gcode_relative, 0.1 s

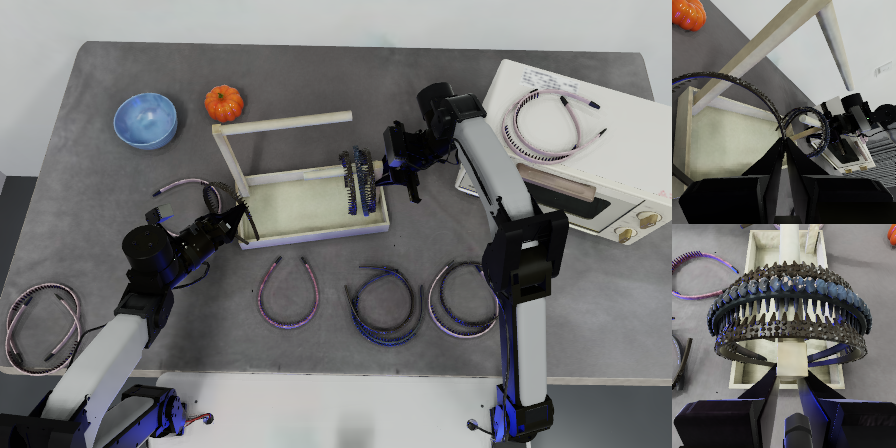R 438 -72 95, -10 64 -76, 99 14 -1, 15. L 342 178 161, 76 -58 -28, -15 -58 80, 4. Camera 4 0 929, 38 1 -93, 1 -100 -1

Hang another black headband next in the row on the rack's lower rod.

T1 G91 G1 X0.0 Y0.0 Z0.0 A0.0 B0.0 C0.0 S0.0
T2 G91 G1 X-3.1 Y-16.3 Z-1.9 A2.4 B-5.1 C-4.9 S0.0
